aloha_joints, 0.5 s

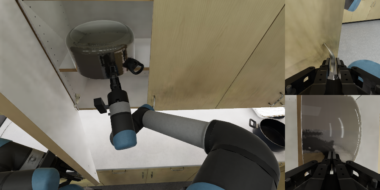R joints -134 -78 113 -234 -122 -104, 398 122 707, 94 21 28, -29 -1 96, 1. L joints -176 -150 139 -67 -134 107, 80 259 441, -10 -71 -70, -99 14 0, 14. Camera -61 19 1074, 67 -3 -75, -2 -100 2
[-3.078, -2.616, 2.422, -1.166, -2.344, 1.867, 0.16, -2.346, -1.367, 1.966, -4.079, -2.122, -1.808, 0.01]

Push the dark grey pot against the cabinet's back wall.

[-3.078, -2.616, 2.422, -1.166, -2.344, 1.867, 0.16, -2.397, -1.368, 1.962, -4.066, -2.075, -1.788, 0.00]
